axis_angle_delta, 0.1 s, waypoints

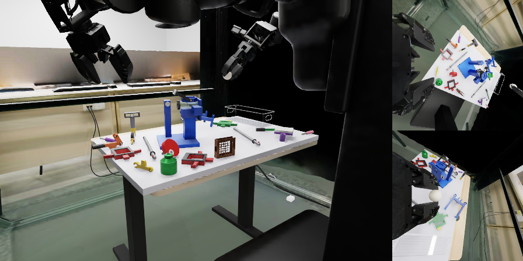R 465 -86 247, 37 52 -77, 37 -84 -39, 38. L 298 472 247, 24 -45 -86, -84 -54 4, 82. Camera -407 690 313, 79 -55 -26, -57 -82 0

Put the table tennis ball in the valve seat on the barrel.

right position: -0.5 2.0 0.3; rotation: -0.07 -0.39 0.92 6.0; gripper: 0.0
left position: 0.1 -0.1 0.0; rotation: 0.53 0.85 -0.03 0.4
